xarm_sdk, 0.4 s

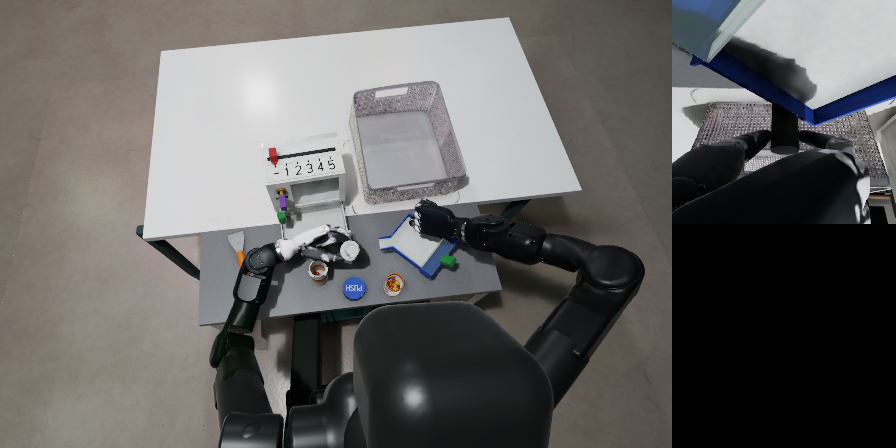R 489 -191 99, 61 1 -79, -5 100 -2, 23, tips -15 83 173, -17 131 182, -23 96 122, -42 99 120, -60 102 115. L 381 23 160, -55 -83 6, 82 -53 20, 40, tips -4 93 170, -6 150 180, 4 105 117, 24 109 118, 42 111 116. Camera 63 58 1043, 40 -1 -91, -8 -100 -2
right.set_servo_cartesian([488.7, -191.1, 98.7, -178.5, 37.8, -176.3])
right.set_gripper_position(202)
right.move_thumb(-15.2, 82.8, 172.9)
right.move_index(-16.8, 131.4, 182.0)
right.move_middle(-23.2, 95.9, 122.0)
right.move_ring(-42.4, 99.3, 119.6)
right.move_little(-60.4, 101.8, 115.0)
left.set_servo_cartesian([381.3, 23.2, 160.3, 73.7, 78.3, -49.7])
left.set_gripper_position(357)
left.move_thumb(-4.3, 93.3, 169.7)
left.move_index(-6.2, 150.3, 179.8)
left.move_middle(4.4, 105.1, 116.9)
left.move_ring(24.0, 109.2, 117.7)
left.move_little(41.9, 111.4, 116.2)

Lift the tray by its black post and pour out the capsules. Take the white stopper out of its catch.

right.set_servo_cartesian([489.7, -205.3, 52.6, -179.9, 36.8, -177.6])
right.set_gripper_position(0)
right.move_thumb(-15.3, 82.7, 172.9)
right.move_index(-16.8, 131.1, 181.9)
left.set_servo_cartesian([378.5, -2.4, 164.1, 75.1, 77.2, -50.5])
left.set_gripper_position(0)
left.move_thumb(-4.3, 93.1, 169.7)
left.move_index(-6.2, 150.0, 179.7)
